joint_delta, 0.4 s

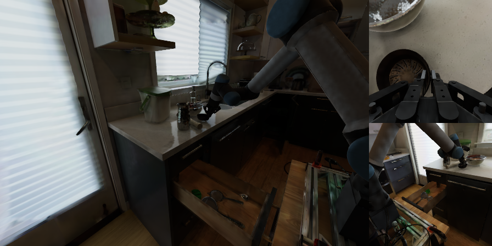R joints -207 -48 93 -163 -90 11, 741 -233 46, 41 -21 -89, -60 -79 -9, 7. Camera 231 582 351, 63 -69 -36, -74 -67 -2

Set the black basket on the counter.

R500505501495501499493
